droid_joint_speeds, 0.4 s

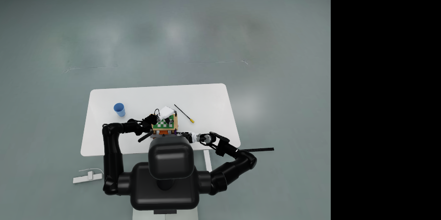R joints 42 -48 20 98 17 -7 -26, 356 -80 122, 49 87 12, 22 1 -98, 18, tips -45 124 183, -48 165 202, -49 123 148, -68 130 138, -88 137 128. L joints -90 9 26 -77 53 25 8, 449 -71 159, -15 -66 -73, 84 -48 26, 31, tips 36 110 189, 39 177 200, 43 125 148, 65 130 140, 85 134 133. Camera -90 -7 1309, 47 0 -88, -1 -100 0

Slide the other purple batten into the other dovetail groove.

[0.01, 0.01, 0.00, -0.03, 0.00, 0.02, -0.01, 1.00, 0.000, 0.000, 0.000, 0.000, 0.000, 0.000, 0.000, 0.000, 0.000, 0.000, 0.000, 0.000, 0.000, 0.000, 0.000, 0.00, 0.00, 0.00, 0.00, 0.00, -0.01, 0.00, 0.69, 0.000, 0.000, 0.000, 0.000, 0.000, 0.000, 0.000, 0.000, 0.000, 0.000, 0.000, 0.000, 0.000, 0.000, 0.000]
